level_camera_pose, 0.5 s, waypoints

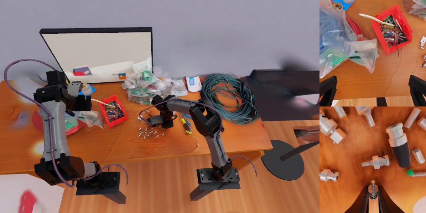R 52 963 502, 2 100 -2, -11 2 99, 11. L -361 680 458, -2 90 44, 100 0 4, 90. Camera 977, 1 83 56, 100 -1 0
R513741375502600498489502599011 L410670365498590544600500504090

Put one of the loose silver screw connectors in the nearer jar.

R514716380501600498508502600000
